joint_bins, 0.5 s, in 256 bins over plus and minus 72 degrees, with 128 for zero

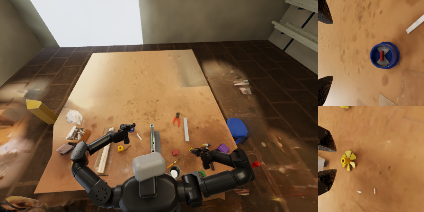R joints 18 -112 27 -122 79 -6 14, 361 -417 69, 46 9 -88, -21 98 -1, 32. L joints -90 55 -101 -102 -63 -12 -52, 627 229 198, 73 3 -68, -6 100 -1, 91. Camera -49 -51 1307, 63 -3 -78, -6 -100 -1

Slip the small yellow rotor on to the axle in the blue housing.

128 128 128 129 128 127 128 91 153 119 128 147 110 144 142 250
